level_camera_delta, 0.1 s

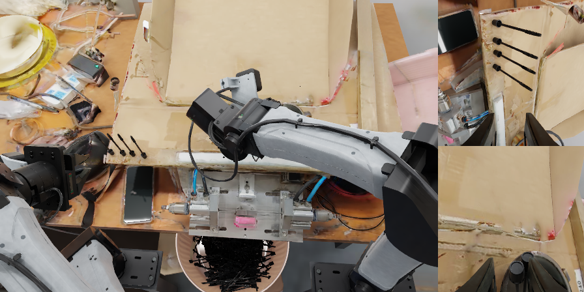R 86 549 401, 43 48 77, 83 -55 -11, 26. L -269 491 243, 19 74 64, 2 -66 75, 23. Camera 778, -4 87 49, 100 4 0

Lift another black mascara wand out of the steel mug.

R504499501502502497501 L500500500500500500501
